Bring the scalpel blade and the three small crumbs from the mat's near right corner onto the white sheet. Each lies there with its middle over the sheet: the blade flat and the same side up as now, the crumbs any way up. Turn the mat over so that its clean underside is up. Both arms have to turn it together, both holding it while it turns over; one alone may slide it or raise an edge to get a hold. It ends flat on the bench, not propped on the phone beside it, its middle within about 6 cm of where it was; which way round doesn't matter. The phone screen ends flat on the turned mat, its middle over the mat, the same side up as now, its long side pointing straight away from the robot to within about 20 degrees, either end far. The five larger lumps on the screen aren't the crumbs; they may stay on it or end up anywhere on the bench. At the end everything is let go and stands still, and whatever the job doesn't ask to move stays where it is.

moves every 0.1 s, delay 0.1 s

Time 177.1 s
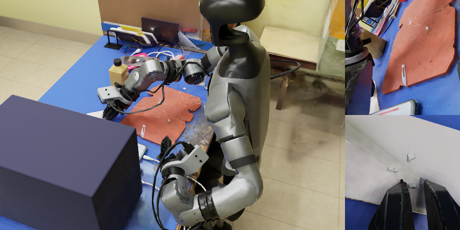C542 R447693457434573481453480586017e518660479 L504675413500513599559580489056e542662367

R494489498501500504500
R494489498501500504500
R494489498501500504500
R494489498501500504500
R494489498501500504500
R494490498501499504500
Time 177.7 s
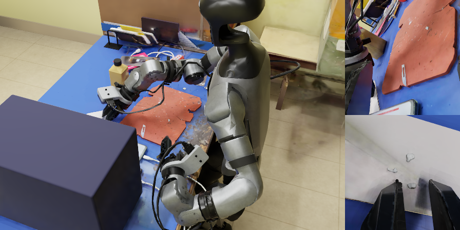C542 R447693457434573482453479586017e518660478 L504675413500513599559580489056e542662367

R495493498501499503500
R497496499
R498497499
R498498499
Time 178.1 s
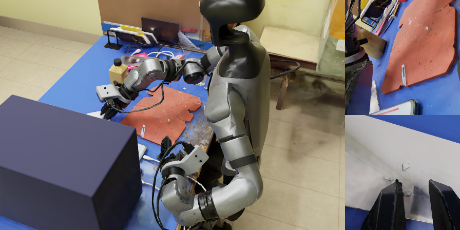C542 R446691457433572482453478586017e517660478 L504675413500513599559580489056e542662367

R498498499
R498498499
R499498499
R499498499
R499498499
R499498499
R499498499
R499498499
R499498500
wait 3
R504498498500496500500
R509497496499492499500
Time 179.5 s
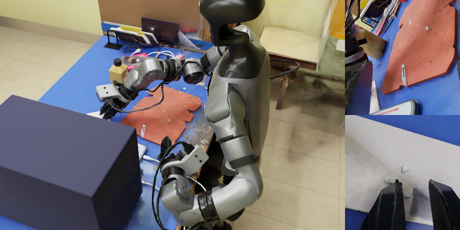C542 R446691456432571481452478585017e517659480 L504675413500513599559580489056e542662367

R519496492498484496500
R529498488497478493500
R537497483496471491500
R541496480495468490500
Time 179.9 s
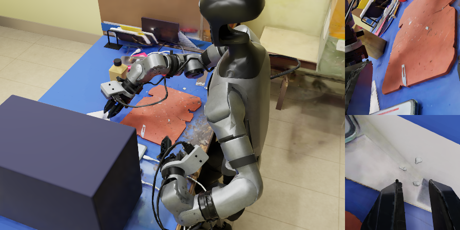C542 R453688454442573465433481572017e519658487 L504675413500513599559580489056e542662367

R543494480495467490506
R542491478494466491506
R542491480494466491500
R541491482494466491500
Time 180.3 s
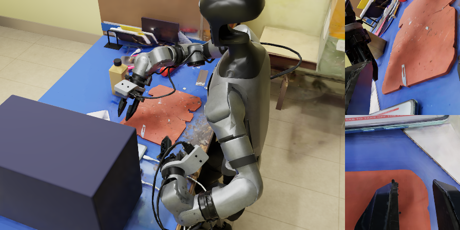C542 R467686448469577444409492540022e520654495 L504675413500513599559580489056e542662367

R536494485495471492500
R532498488495475493500
R521506493496484494500
R512510497497490496500
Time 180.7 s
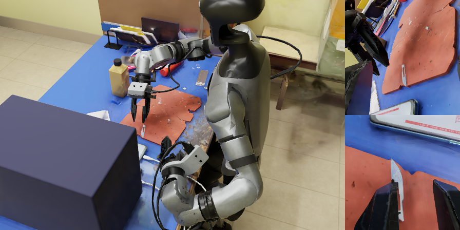C542 R479685443495576435400500508022e520652497 L504675413500513599559580489056e542662367

R505511499498497497500
R502510500
R499507502
R498505502
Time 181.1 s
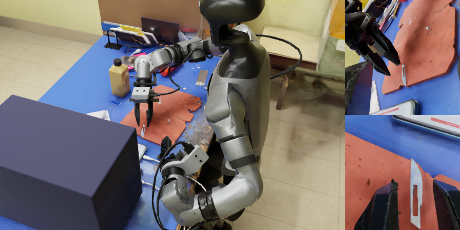C542 R481688443499575434400502503022e521653497 L504675413500513599559580489056e542662367

R498503502
R499502502
R499502502
R499501502
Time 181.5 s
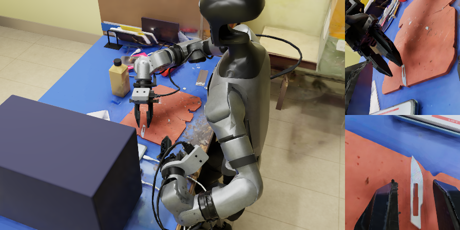C542 R481689443500575434400502503022e521653496 L504675413500513599559580489056e542662367

R498501502
R498500502
R498500502
hold
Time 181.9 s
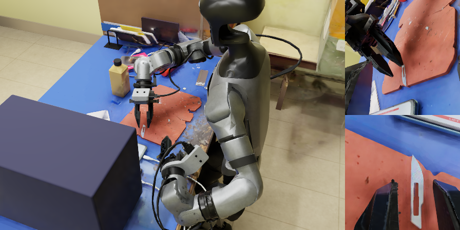C542 R481689443500575434400502503022e521653496 L504675413500513599559580489056e542662367

hold
hold
hold
hold
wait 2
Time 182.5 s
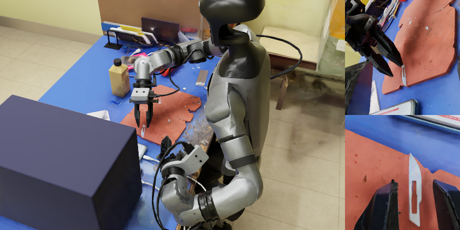C542 R480689443499575434400503505022e521653496 L504675413500513599559580489056e542662367

hold
hold
R500504500500502500500
R499507500500504500500
R498508500500504500500
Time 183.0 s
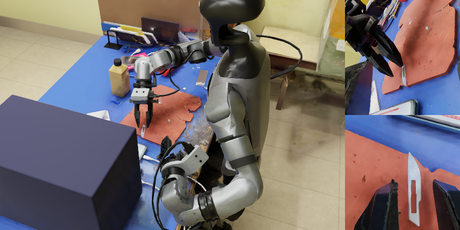C542 R480691444497575433400503508022e522654496 L504675413500513599559580489056e542662367

R498507499500503501500
R499506499
R499506500
R499505499
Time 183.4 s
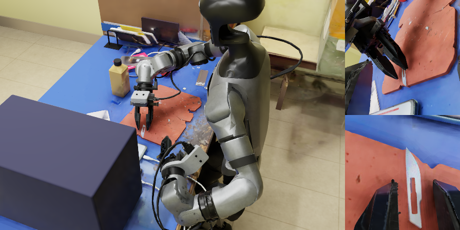C542 R480693443495574433401503510022e522655496 L504675413500513599559580489056e542662367

R499506500
R500506500
R501506500
R501505500
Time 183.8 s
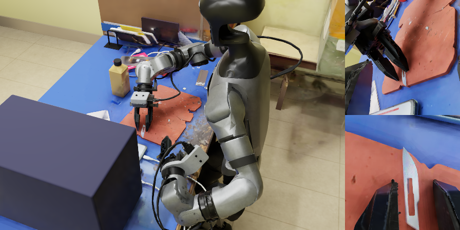C542 R479693443495574432401502510022e522656496 L504675413500513599559580489056e542662367

R501505500
R502505500501499499495
R502505500502500499495
R502505501502500499494
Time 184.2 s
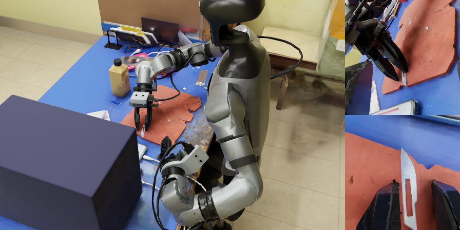C542 R479693443494573432401501510018e522656496 L504675413500513599559580489056e542662367

R503505501502500499494
R503505500502499499494
R504505500502499498495
R505505500501499498495
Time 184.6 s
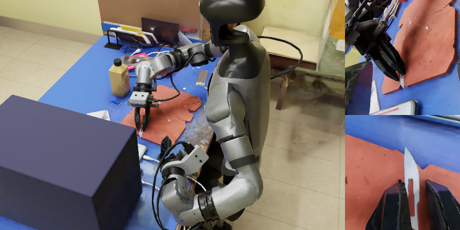C542 R478693443493574433401500511011e522656496 L504675413500513599559580489056e542662367

R505505500501499498495
R505505500501498498495
R505505500501499498495
R505505500501499498495
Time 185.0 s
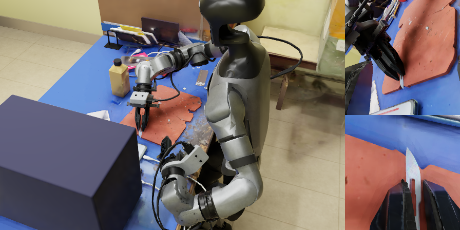C542 R478693443493573432401500511009e522656496 L504675413500513599559580489056e542662367

R505505500502499498507
R505505500
R505505500
R505505500
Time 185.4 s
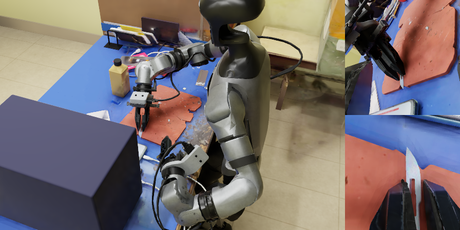C542 R478693443493573433401501511009e522656496 L504675413500513599559580489056e542662367

R505501500
R505497500
R504488500
R502480500
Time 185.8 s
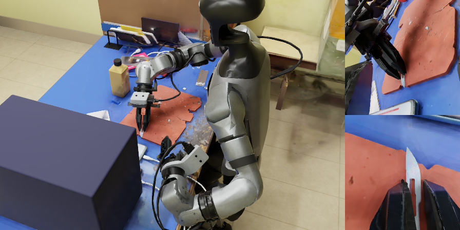C542 R480693443495575434401503511009e522655496 L504675413500513599559580489056e542662367

R499477499
R499480499
R498488500
R498493500
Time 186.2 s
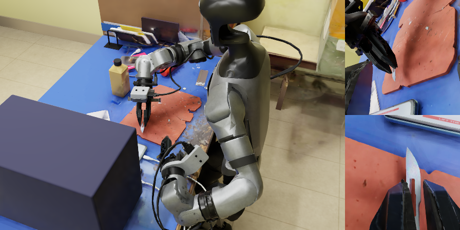C542 R480687443496575434401503510009e521653497 L504675413500513599559580489056e542662367

R498495500
R498496500
R498496500
R497496500
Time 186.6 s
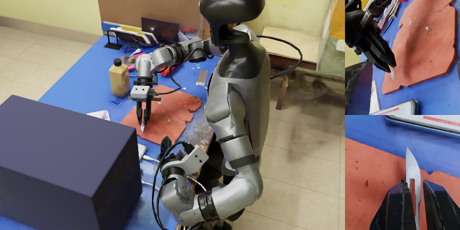C542 R480687443496575434401503510009e521653497 L504675413500513599559580489056e542662367

R497496500
R498496500
R497496500
R497496500
R497496500
R497496500
R498496500
R498497500
R499498500
R499498501
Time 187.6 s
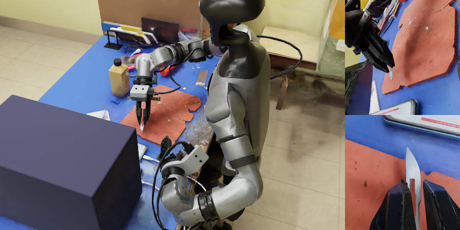C542 R480687443495575434401503510009e521653497 L504675413500513599559580489056e542662367

R499498500
R499498500
hold
hold
R499498500
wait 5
R498498501499503500500
R495496503499505500500
R485496508499516500500
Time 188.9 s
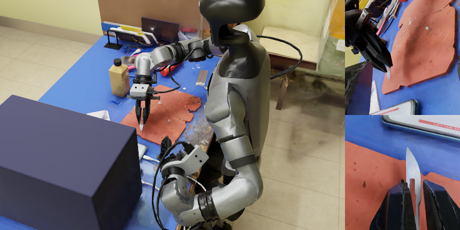C542 R479685443494574433401502512009e521653497 L504675413500513599559580489056e542662367

R476497513499525500500
R468499517499534501500
R464502519498538501500
R462504522498541500500
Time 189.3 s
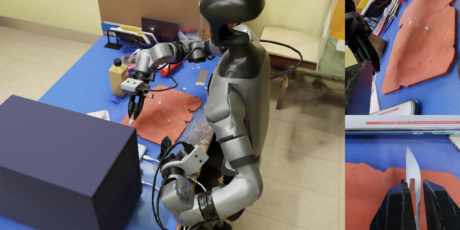C542 R467684449465572440414501551009e521655494 L504675413500513599559580489056e542662367

R461504524498541500500
R462505527499542500500
R462507529500542500500
R465509528501539499500
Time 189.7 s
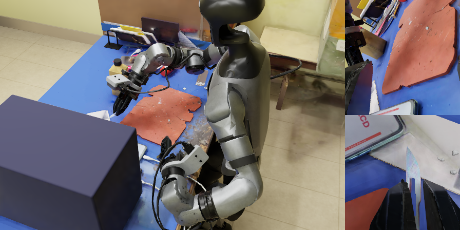C542 R454684454442570457443503582009e519659486 L504675413500513599559580489056e542662367

R468512528501536499500
R476515521502525499500
R482517513503516500500
R489515506504507501500
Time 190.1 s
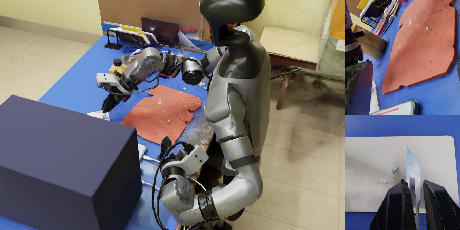C542 R445689461433571479474505596009e517660478 L504675413500513599559580489056e542662367

R493512500503502501500
R496505499503499501500
R499503499503499501500
R499499497503498501515
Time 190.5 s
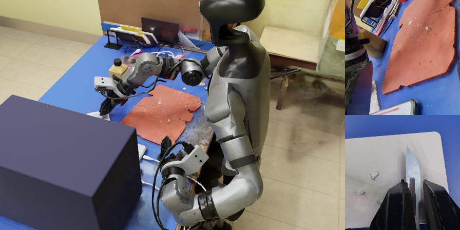C542 R444692462432571481477505597009e517660476 L504675413500513599559580489056e542662367

R500499496503498501515
R501500496503498500509
R500500497503498501500
R501500497503498501500
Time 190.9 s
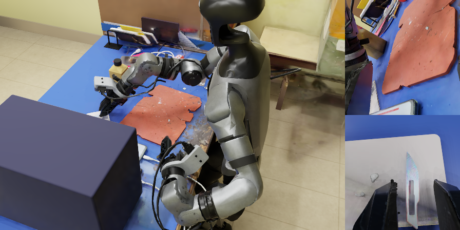C542 R443691462432570481477504597023e517660476 L504675413500513599559580489056e542662367

R500499496503498501500
R500500496503498501500
R501501497503499500500
R501501497503499500500
R501501497503498500500
R501501497503498500500
R501501496503498500500
R501501497503498500500
R501501497503498500500
R501501496503498501500
R501497496503497500500
R502493496504496500500
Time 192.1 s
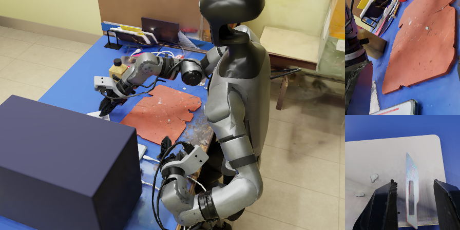C542 R443691462432570480476504597023e516659477 L504675413500513599559580489056e542662367

R508490497507490497507
R512487498509484495507
R519490497512476492508
R525495494514471489505
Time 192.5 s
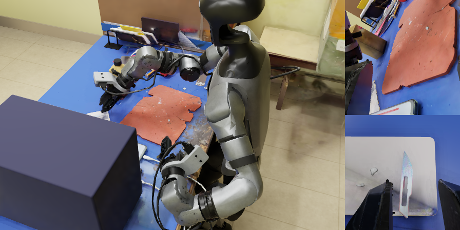C542 R447686463440576475459497591033e515654482 L504675413500513599559580489056e542662367

R528498494516467487507
R530500494516466486505
R530502497516467486506
R531504498516467486500
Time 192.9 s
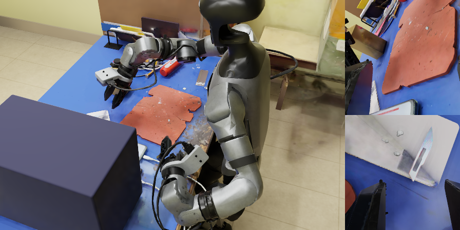C542 R454683463459586470430491571040e512645489 L504675413500513599559580489056e542662367

R529502500516467486507
R529502502516467486505
R528502505516468486508
R527501509516469487506
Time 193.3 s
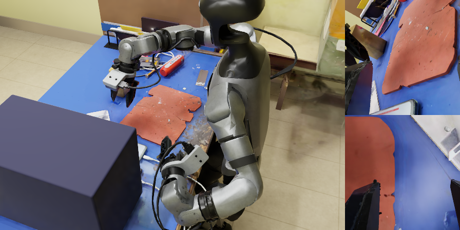C542 R464681461485595473407495536049e511636491 L504675413500513599559580489056e542662367

R525501517516469491510
R524502524514468494507
R523503532512466498510
R522503535509463501507
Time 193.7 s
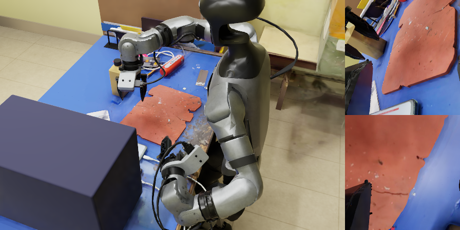C542 R473681468501599485400501498061e514631496 L504675413500513599559580489056e542662367

R523505538508462502511
R524507539507462502508
R523506538506462502511e523490522
R522506538506463502507e521489518
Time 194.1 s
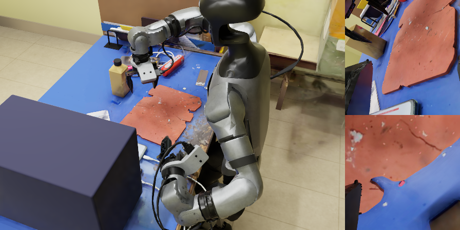C542 R481681482503600494411500455075e521629505 L504675413500513599559580489056e542662367

R521508534505466501505
R519510532505469501500
R514516525504478500500
R510520519503486500500
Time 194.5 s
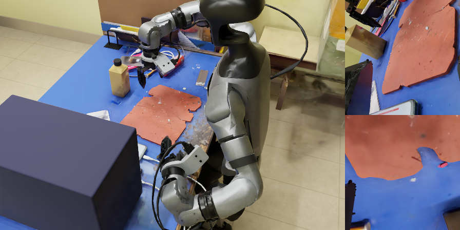C542 R488684493501600499435501424079e527627510 L504675413500513599559580489056e542662367

R504519511502494500500
R502515507
R501511506
R501509504
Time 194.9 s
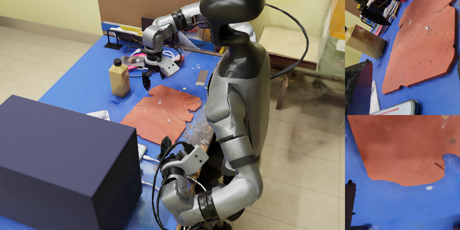C542 R488688494501600500439501421079e528629511 L504675413500513599559580489056e542662367

R501507504
R501506504
R501505504
R501505504
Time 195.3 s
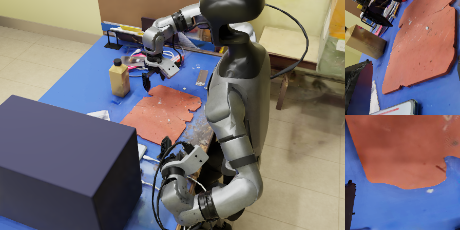C542 R488689494500600500439501421079e528629511 L504675413500513599559580489056e542662367

R501504504
R502504504
R502504503
R502504503
R502504504
R501504504
R501504504
R501504504
R501504504
R502504504
R502504504
R502504503
R501504504
R501504504
R501504504
R502504504
R502504504
R501503503
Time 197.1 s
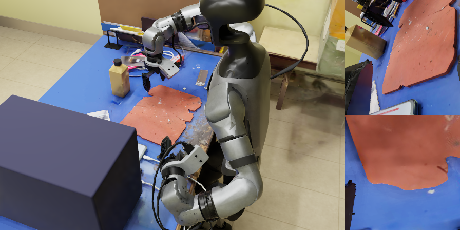C542 R488689495501600500439501421079e528629511 L504675413500513599559580489056e542662367

R501503503
R501503503
R501503503
R501503503
R501503503
R500502502
hold
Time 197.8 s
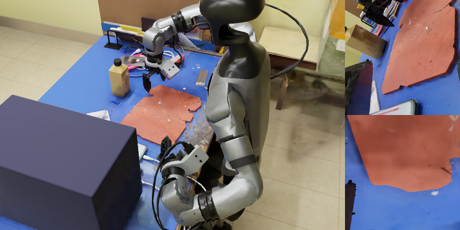C542 R488690495501600501438501421079e528630511 L504675413500513599559580489056e542662367

hold
hold
hold
R501505501
R501509503
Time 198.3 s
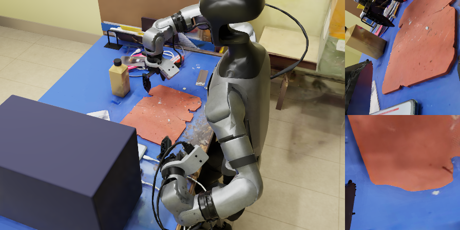C542 R488690495501600501438502421079e528630511 L504675413500513599559580489056e542662367

R501512504
R500512503
R500509502
R500506501
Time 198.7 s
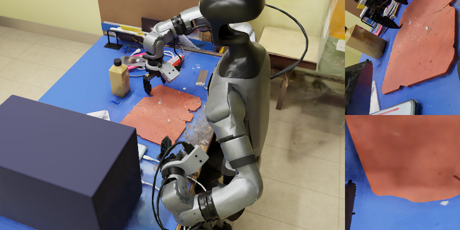C542 R489694496501600501438502422079e527632510 L504675413500513599559580489056e542662367

R500504500
R500504500
R500503500
R501503500
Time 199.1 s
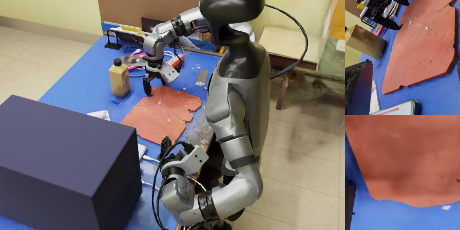C542 R488695496501600501438501421079e527632510 L504675413500513599559580489056e542662367

R501503500
R501503500
R502502500500500499460
R502502500500500499460
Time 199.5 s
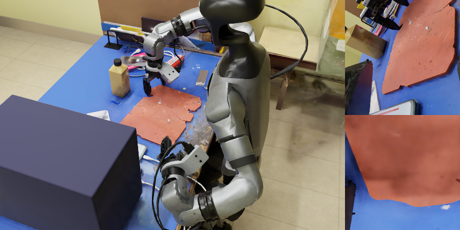C542 R488695496500600500438501421067e527632510 L504675413500513599559580489056e542662367

R502502500500500499460
R502502500500500499460
R502502500500500499460
R502502500
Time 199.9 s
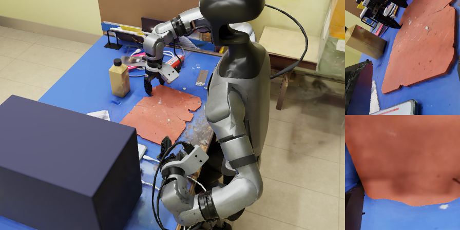C542 R488695496500600500438501421067e528632511 L504675413500513599559580489056e542662367

R502502500
R502502500
R502502500
R502502500
R502502500
R502502500
R502502500
R502502500
R502502500
R504498499
R506495499
R516492496500501499490
R524490493
R533492486499502499490
R537495480498503500490
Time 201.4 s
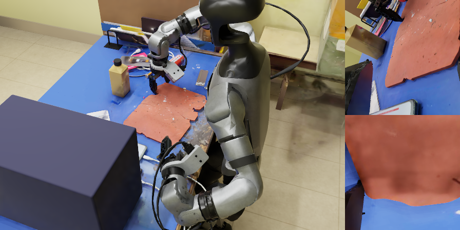C542 R496693496502600503436504423067e533630514 L504675413500513599559580489056e542662367

R540497479498503501490
R540497480498503501490
R533500483
R526502486
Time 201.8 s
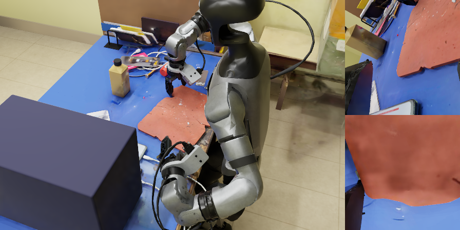C542 R510693491502600502432503427067e542628517 L504675413500513599559580489056e542662367

R517504490e511506502
R513505494e508506502
R505501497500499501514
R501498499500499501508
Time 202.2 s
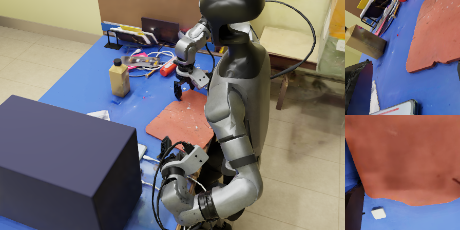C542 R514694489501600501432501427068e546629518 L504675413500513599559580489056e542662367

R502499499500499500505
hold
hold
hold
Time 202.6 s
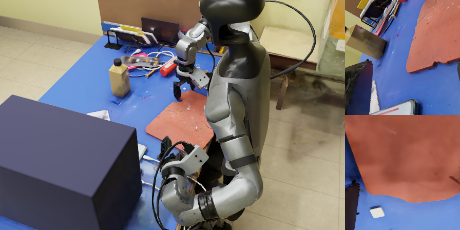C542 R514694488501600501432501427074e546629518 L504675413500513599559580489056e542662367

R501495500
R501490500
R505483498497500502500
R510478495493499504500
R518481491486497508492
